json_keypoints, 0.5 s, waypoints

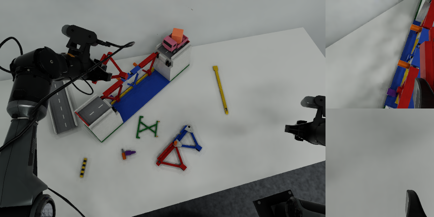R 205 -396 125, 38 -18 -91, -41 -91 0, 29. L 496 130 237, 48 -40 -78, -63 -78 1, 18. Camera 98 54 740, 41 -11 -90, -26 -97 0
{"right": {"points": [159.9, -375.3, 234.3, 215.5, -373.9, 125.1, 195.1, -418.9, 125.4]}, "left": {"points": [437.9, 177.4, 331.1, 483.5, 114.8, 237.4, 507.6, 144.6, 237.1]}}

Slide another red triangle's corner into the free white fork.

{"right": {"points": [159.7, -375.2, 234.1, 215.4, -373.6, 124.9, 194.7, -419.1, 125.1]}, "left": {"points": [441.5, 24.5, 337.2, 494.3, -49.5, 256.8, 518.5, -22.1, 255.8]}}
